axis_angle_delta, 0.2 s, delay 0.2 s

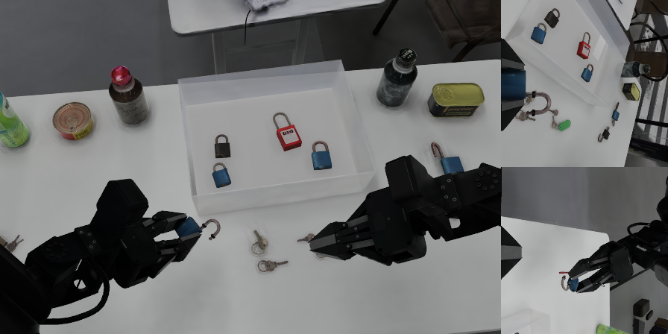R 354 -65 251, 2 83 -56, 100 -2 0, 0. L 421 124 183, 41 -70 -58, -86 -52 1, 30. Camera 142 55 870, 48 -5 -88, -11 -99 0

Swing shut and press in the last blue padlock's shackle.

right position: 0.0 0.0 0.0
left position: -2.9 -9.3 4.4; rotation: -0.27 -0.11 -0.96 29.3; gripper: 1.8
